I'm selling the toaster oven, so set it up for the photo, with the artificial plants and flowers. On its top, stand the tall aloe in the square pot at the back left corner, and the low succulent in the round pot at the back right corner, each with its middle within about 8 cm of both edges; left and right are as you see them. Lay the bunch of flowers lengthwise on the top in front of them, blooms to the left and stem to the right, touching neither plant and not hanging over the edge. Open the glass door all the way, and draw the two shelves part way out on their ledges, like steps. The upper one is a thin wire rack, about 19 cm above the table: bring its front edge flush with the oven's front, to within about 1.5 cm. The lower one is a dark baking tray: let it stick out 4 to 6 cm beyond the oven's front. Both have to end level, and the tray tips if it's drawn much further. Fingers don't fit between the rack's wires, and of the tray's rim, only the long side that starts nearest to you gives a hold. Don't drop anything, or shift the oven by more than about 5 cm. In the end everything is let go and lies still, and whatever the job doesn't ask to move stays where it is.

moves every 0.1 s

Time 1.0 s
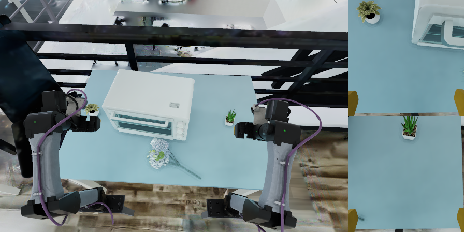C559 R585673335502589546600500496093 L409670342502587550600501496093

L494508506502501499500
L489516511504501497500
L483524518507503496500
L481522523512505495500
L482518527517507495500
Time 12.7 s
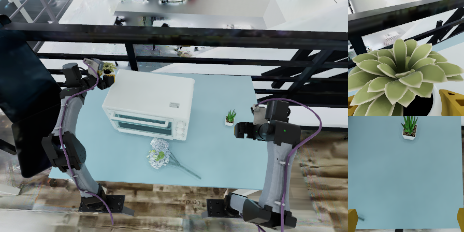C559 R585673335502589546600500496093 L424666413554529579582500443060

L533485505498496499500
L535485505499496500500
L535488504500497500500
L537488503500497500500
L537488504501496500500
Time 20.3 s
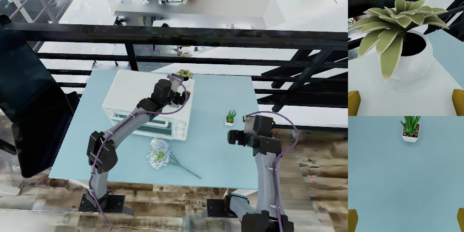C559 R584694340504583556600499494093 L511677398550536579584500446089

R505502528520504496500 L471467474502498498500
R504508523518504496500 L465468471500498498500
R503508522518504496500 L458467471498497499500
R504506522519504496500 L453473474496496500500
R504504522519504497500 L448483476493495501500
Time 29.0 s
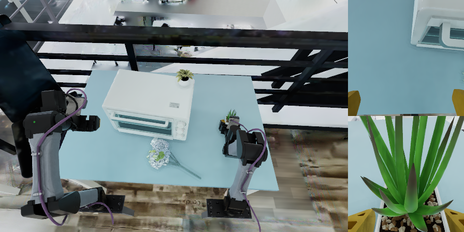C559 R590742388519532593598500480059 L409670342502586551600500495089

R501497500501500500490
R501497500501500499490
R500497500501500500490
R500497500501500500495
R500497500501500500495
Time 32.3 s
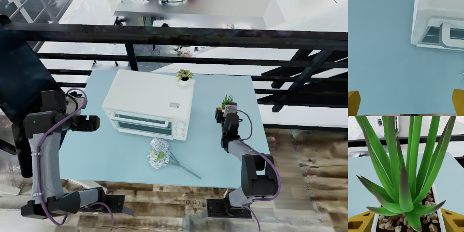C559 R573704387513526596599500487051 L409669342502586551600500495089

R466470489493505501500
R466466489493506501500
R468464490494506501500
R469464489494506500500
R469466488494506500500
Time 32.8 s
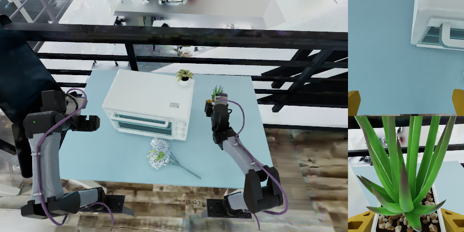C559 R556684385510527596599501489051 L409669342502586551600500495089

R469467487494506499500
R466469485494505499500
R464470484494505499500
R465479485495504499500
R467489487495504498500
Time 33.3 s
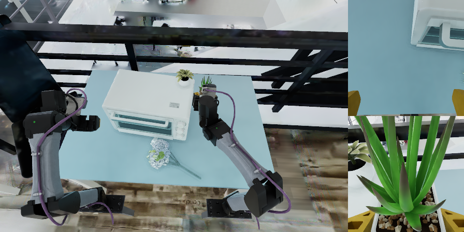C559 R538665380507526596600503492051 L409669342502586551600500495089

R471502491493505497500
R468509496493504496500
R463512499493503496500
R463513499494502496500
R461513501495501496500
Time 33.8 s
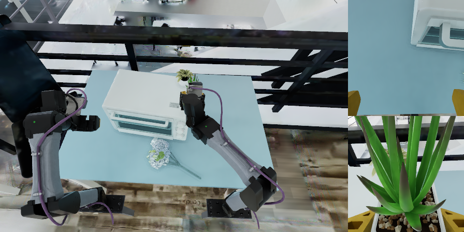C559 R522660378503528596600502496051 L409669342502586551600500495089

R460512502496500497500
R461512504496500497500
R458514506496498497500
R457515508496497496500
R458517508496497496500
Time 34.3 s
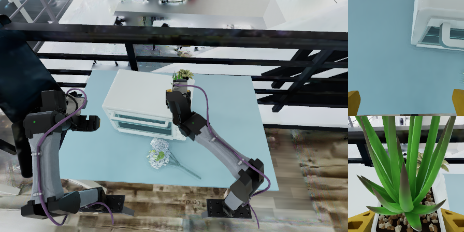C559 R508658379496527596600503503051 L409669342502586551600500495089

R455518509496495496500
R453520510495493496500
R453520511495492495500
R450524512495490495500
R448528512496488494500
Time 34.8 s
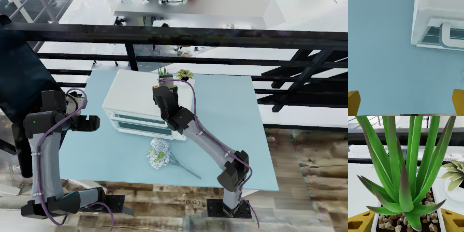C559 R491657384486527595599504513051 L409669342502586551600500495089

R448531511496487494500
R452536510496488494500
R458536508496489495500
R463534507497491496500
R467529506498492497500
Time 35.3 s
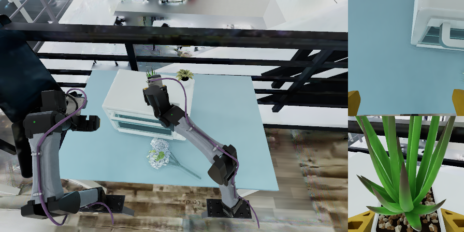C559 R479664387476531592597501525051 L409669342502586551600500495089

R473522505499494498500
R478521503500496499500
R481520502
R483523502
R484527502
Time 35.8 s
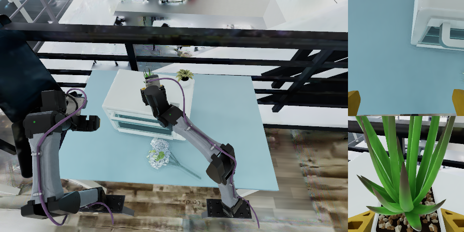C559 R477664388473529592596502528051 L409669342502586551600500495089

R485533502498498497500
R486535501498499497500
R486536501498499497500
R487532501498499497500
R487526500498499497500
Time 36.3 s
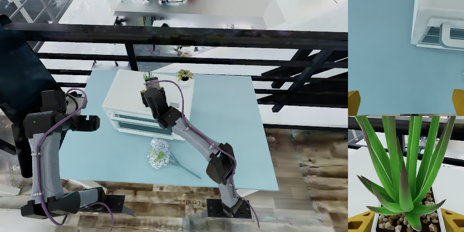C559 R476668388473530591596501528051 L409669342502586551600500495089

R488523500
R488523500
R488523500499499498500
R488523500499499498500
R489523500498499497500
R492521501498499497500
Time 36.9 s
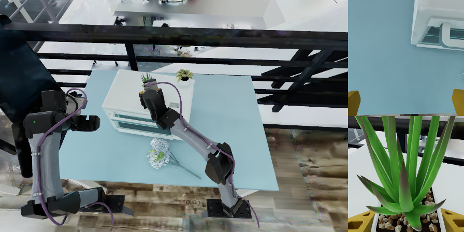C559 R474671388471530591595501530051 L409669342502586551600500495089

R496515502
R500506502
R501506501
R501506501
R501506500
R501506500
R501506500
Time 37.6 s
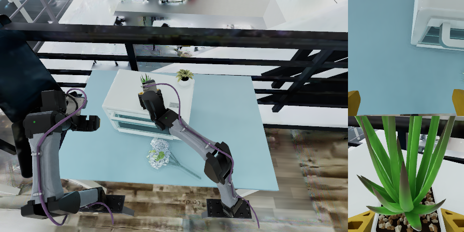C559 R473672388471529591595501530051 L409669342502586551600500495089

R501505500
R501505500
R501505500
R501505500
R501505500498501499530
R501505500498501499530
R501504500499500499517
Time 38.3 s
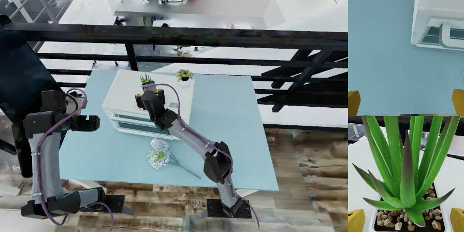C559 R473675388472531591595499530079 L409669342502586551600500495089

R502498499
R502494499
R502493499
R502492499
R502491499
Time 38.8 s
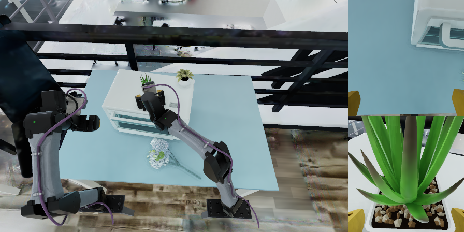C559 R473676388472533590595499530079 L409669342502586551600500495089

R504489492
R506486484
R510481474
R512478466
R516474460501501501500 L509499503503499501500
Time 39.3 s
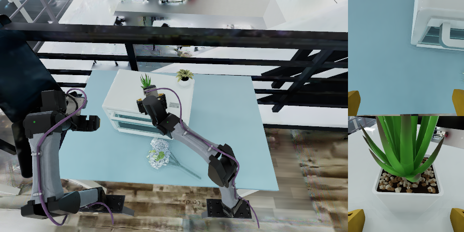C559 R475676381471534589595498532079 L410669343502586551600500495089

R522469459 L517499507505499502500
R534471467498503501500 L527498510508498503500
R544476474496504501500 L529498510509496504500
R549483480494505500500 L528496511511493505500
R551492483491504498500 L527494513513491504500
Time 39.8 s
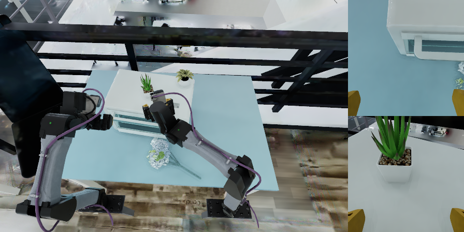C559 R483669370471536588595499532079 L422669346502582557599504491089

R553498487489504498500 L527495515514490504500
R553501488488503498500 L527494516516489504500
R537502488491502498500 L514494512513489503500
R535502486491501499500 L515493513514489502500
R536502485490501499500 L519494514515489501500
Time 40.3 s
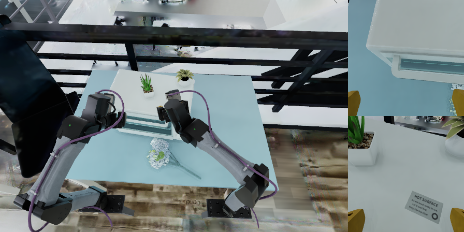C559 R501669366476548585596499527079 L436668351495572569599510497089

R546503484488502499500 L531496516517490502500
R537498487491502500500 L522499513513491501500
R537498484492501500500 L519499517514489501500
R537502481490501499500 L521500518515488501500
R545504480489502499500 L531500518517488501500
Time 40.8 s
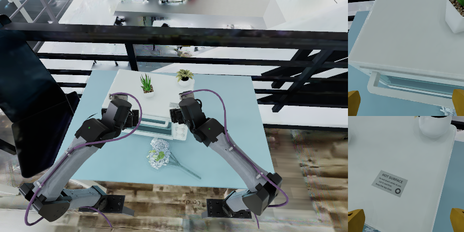C559 R514670363479556580597500525079 L448666355492561579599510503089

R535501484491502499500 L523501514513490501500
R534500482491501499500 L519499514514488500500
R535501481491501499500 L520497513516487500500
R543500479490502498500 L528497513517487500500
R534497482493501499500 L521500510513490501500
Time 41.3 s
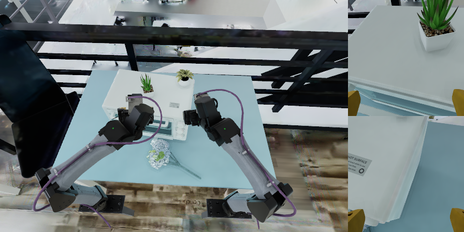C559 R529671358484565574598502519079 L462666359486547587599509511089

R534498480493501498500 L519498510514489500500
R535500480491500498500 L520493509516488499500
R543501479490501498500 L528493508518487498500
R533498481493501498500 L522495506514490499500
R530496479494500499500 L515492510514490498500
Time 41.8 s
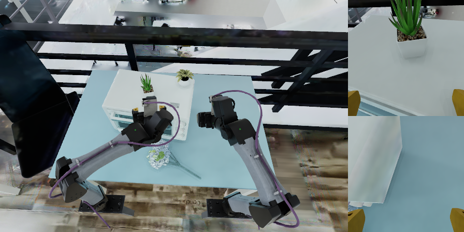C559 R545672353490573568599501512079 L475669362479534592598507520089

R532495478493500499500 L510489513514489497500
R540496478492501499500 L514491516515489497500
R531494481494501499500 L511495512511492498500
R527492480495500499500 L503497512508494499500
R529490479495500500500 L495495515506496500500
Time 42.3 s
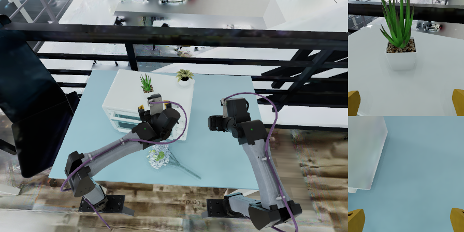C559 R557674349495579561600501508079 L480668367474524593596500527089

R539489477494502500500 L491498520504496501500
R529488480497501500500 L491503517502496503500
R526489478496500500500 L493508512500497504500
R525491478496499500500 L498509506499499504500
R529491478495501500500 L498509503498499504500
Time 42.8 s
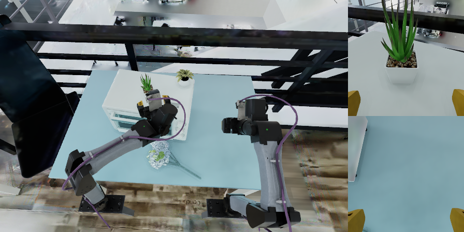C559 R571674344499584554600501501079 L478665371472520594595496529089

R525491480496501500500 L498510502498499504500
R512491484498498500500 L498510502498499505500
R509492486498498500500 L497510502498499504500
R508492487 L497508502498499504500
R510491488498499500500 L497505501
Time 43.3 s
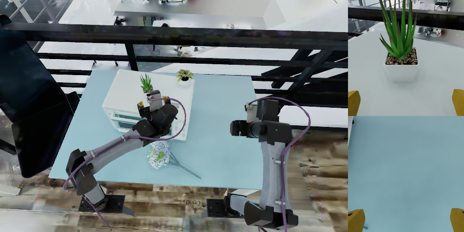C559 R581675339502587550600500496079 L478667372471521594596499530089

R509491489 L498502500
R506491490499499501500
R506494491
R505494492498499501500
R505494493
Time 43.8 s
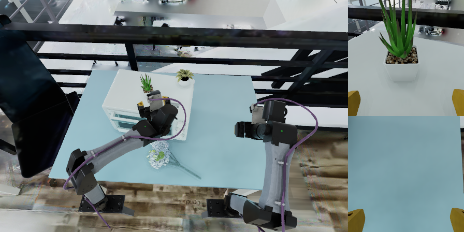C559 R585674337503587548600499495079 L478668372471521593596500530089

R503493494
R501495495
R499495496
R498495497
R498494497
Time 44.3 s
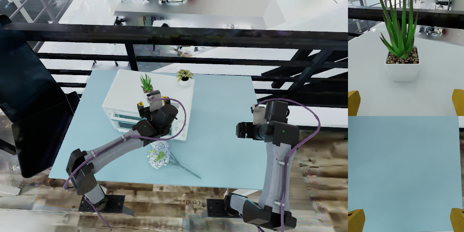C559 R586674336503588548600499495079 L478668372471521593595500530089

R498495497
R499496497
R499498498
hold
hold
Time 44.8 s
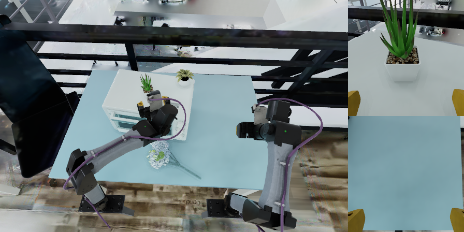C559 R585673336502588548600500496079 L478668372471521593595500530089

hold
hold
L497501507
L494502513
L491503521
L493504526501503498500
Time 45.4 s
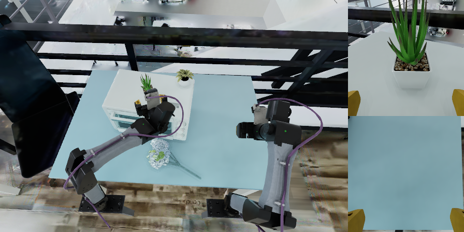C559 R585673335501588548600500497079 L473668376467520592594501533089

L497506529500505498500
L501507530500506498500
L505507530500506498500
L506505529501506498500
L508501526502506497500
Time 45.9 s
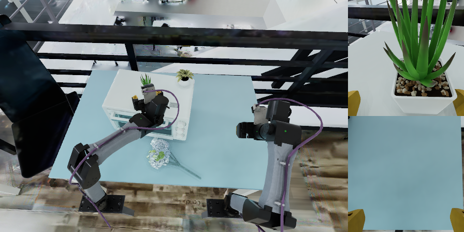C559 R585673336501588548600500497079 L469673385466522592594504534089

L508496523503506496500
L510492516503506495500
L511490512503505496500
L512490509503505496500
L512490508503505496500
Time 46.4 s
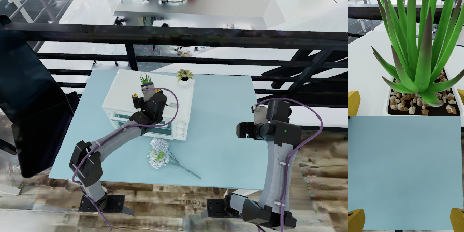C559 R585673336501588548600500497079 L468674388467522592594504533089

L511490507503505496495
L511490507503505496495
L509491506503504496490
L506493504502502497490
L503496502501501498490
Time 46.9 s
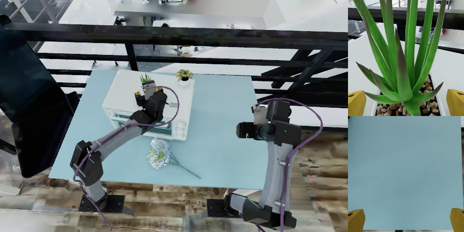C559 R585673336501588548600500497079 L471672390471521593596500529076

L501499501501500499490
L500501500500500500490
L499501500500500500490
L499502500499500500490
L499502499499500501490
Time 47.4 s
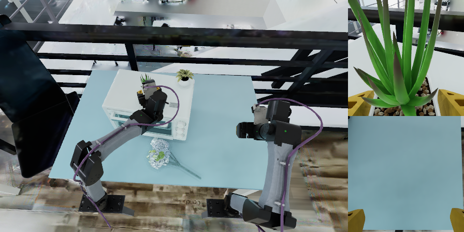C559 R585673336501588548600500497079 L471671390472521594596499529057

L499502499500499501490
L499502499500499501490
L499502499500499501490
L499502499500499501490
L499502499500499501495
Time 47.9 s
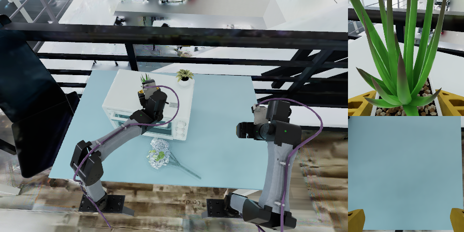C559 R585673336501588548600500497079 L471671390472521594596499529051

L499502499500499501495
L499502499500499500495
L499502499500499500505
L499493499
L499485499
L499473499
L498462499
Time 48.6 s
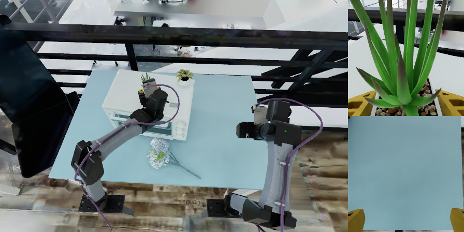C559 R585673336501588548600500497079 L472669391472521594596500529051

L497466498
L497477496
L496490496
L497492496
L497490497
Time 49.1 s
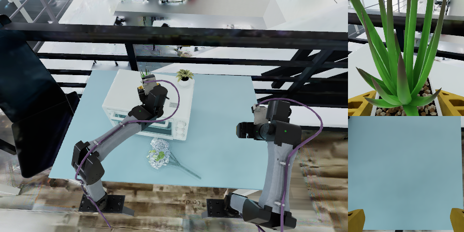C559 R585673336501588548600500497079 L472664391472521594596500529051

L497489497
L498489498
L498490498
L498494498
L499496499
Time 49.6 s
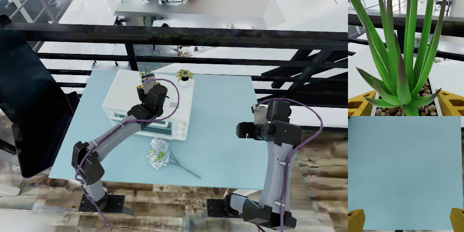C559 R585673336501588548600500497079 L471662391471521593596501529051

L499497499
L500497499
L500496499
L499496499
L500497499
L500497499
L500497499
L500497499
L499497499
L499497499
L496487503
L493477506
L482480515
